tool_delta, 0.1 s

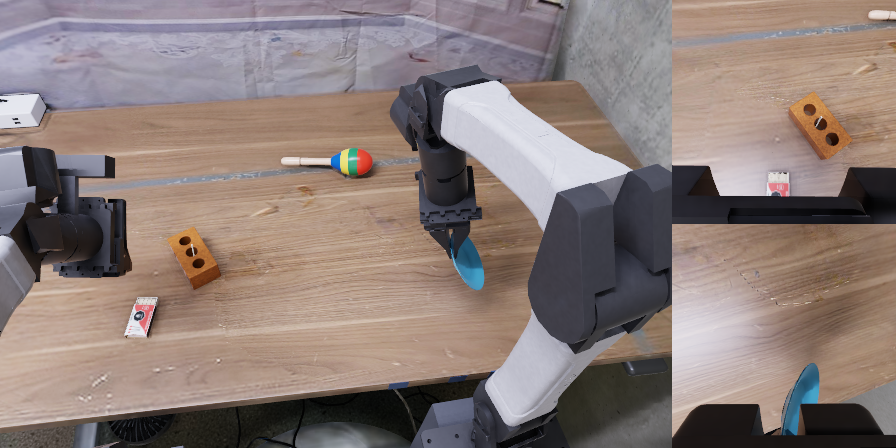R 174 552 395, 26 96 5, 96 -26 -10, 3. L -311 557 369, 2 78 62, 100 -1 -1, 32. Camera 699, 1 78 63, 100 -1 0

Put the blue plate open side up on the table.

R490476519467507468497 L500500500500500500500
